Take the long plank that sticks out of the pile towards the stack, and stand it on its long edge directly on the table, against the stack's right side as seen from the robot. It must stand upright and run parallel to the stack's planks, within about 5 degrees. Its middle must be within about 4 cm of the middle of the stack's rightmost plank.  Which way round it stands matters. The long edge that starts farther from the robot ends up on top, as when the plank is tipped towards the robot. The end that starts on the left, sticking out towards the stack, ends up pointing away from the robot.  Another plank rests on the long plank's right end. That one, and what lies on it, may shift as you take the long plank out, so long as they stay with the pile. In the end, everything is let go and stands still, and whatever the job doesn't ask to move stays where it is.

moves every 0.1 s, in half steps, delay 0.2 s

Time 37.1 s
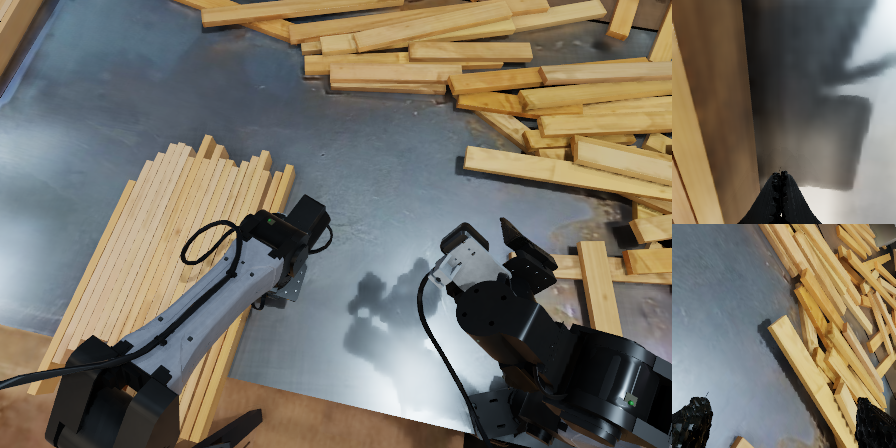C570 R552626289506551586561430538070 L467678283476597501594523475003

L492398471491498510540
L490418469489498509540
L490454469489498509537
L493476474489498509517
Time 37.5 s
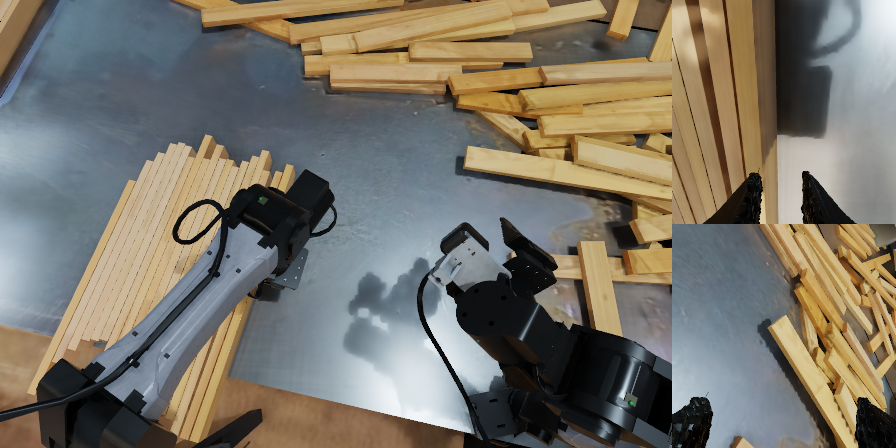C570 R552626289506551586561430538070 L468661284477597502594523476042

L497488478492498508508
L501490484496498506500
L503492488496498504500
L503492488
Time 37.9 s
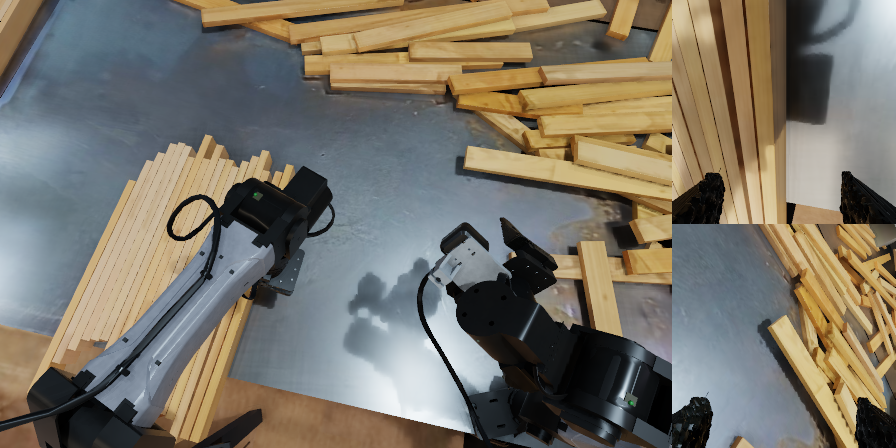C570 R552626289506551586561430538070 L467659282475597499594524475059

L505494490
L504498492
L502502496
L500504500
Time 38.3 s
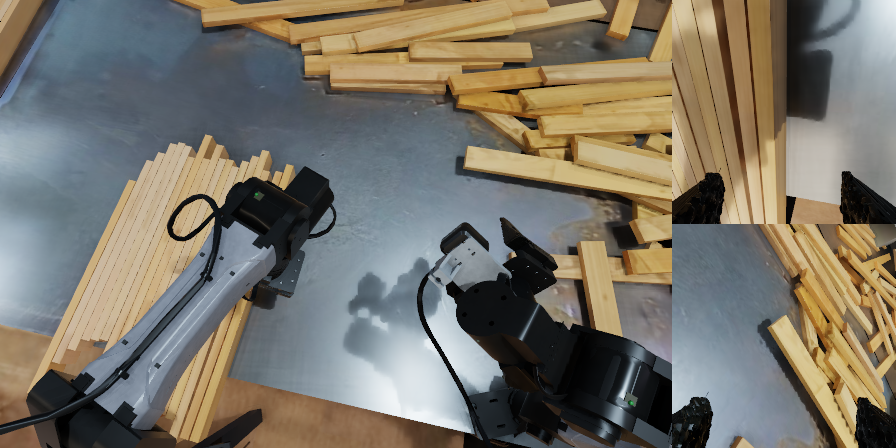C570 R552626289506551586561430538070 L467657281474597498594525476059

L498506502
L500506502
L500506502
L500506502
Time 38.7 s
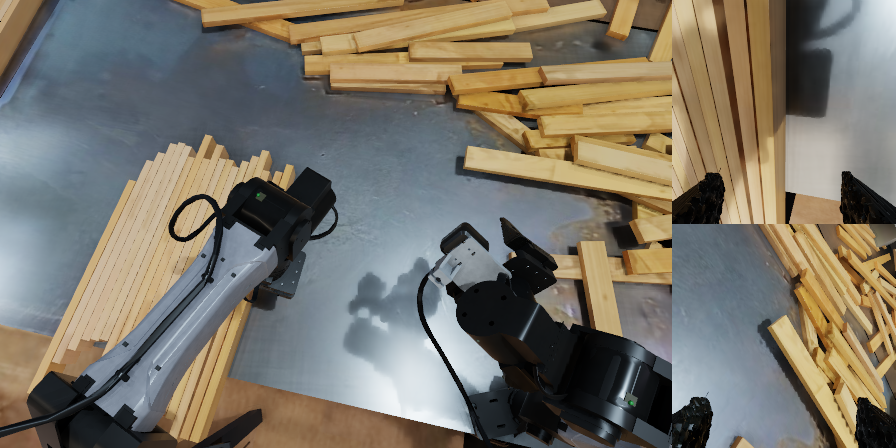C570 R552626289506551586561430538070 L467657281474596498594525476059

L500506502
L500506502
L500506502
L498506500
L498506500
L498504500
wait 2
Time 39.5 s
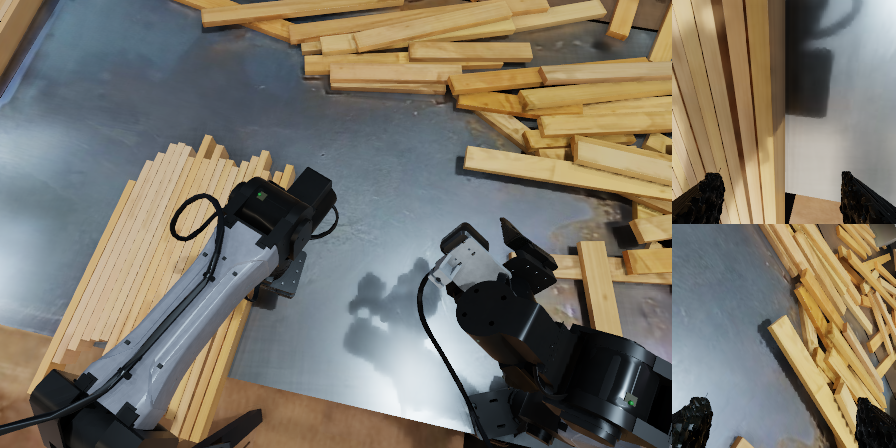C570 R552626289506551586561430538070 L468657281474596498594525476059

hold
hold
hold
hold
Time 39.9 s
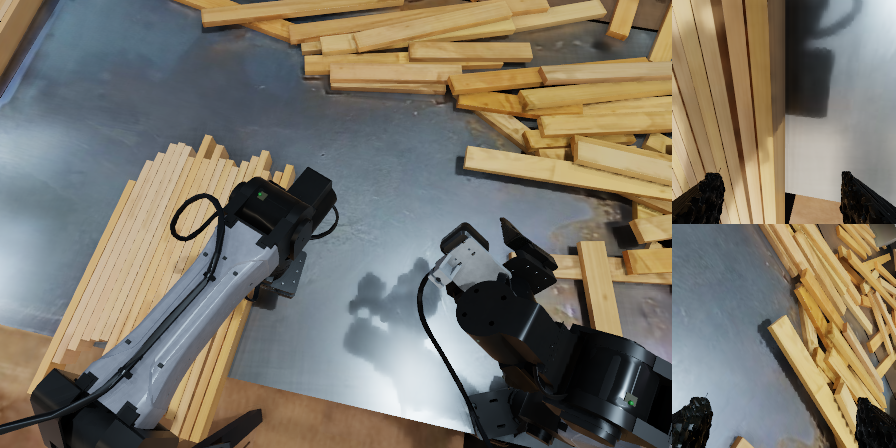C570 R552626289506551586561430538070 L468657281473596498594525476059

hold
hold
hold
hold
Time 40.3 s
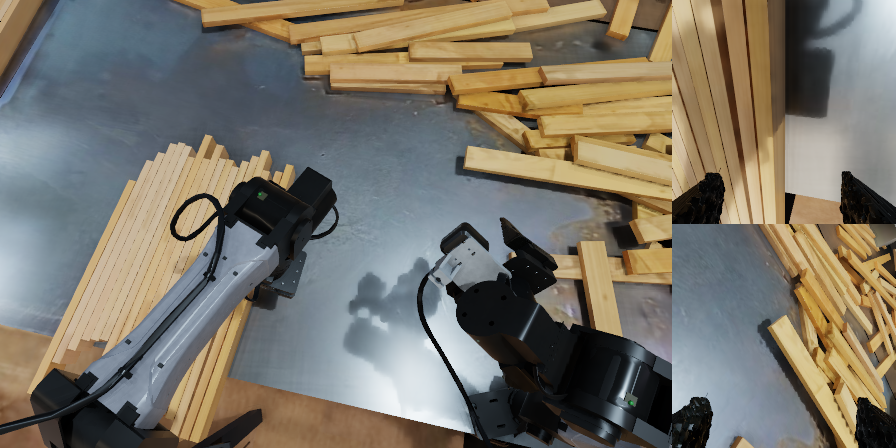C570 R552626289506551586561430538070 L468657281473596498594525476059

done
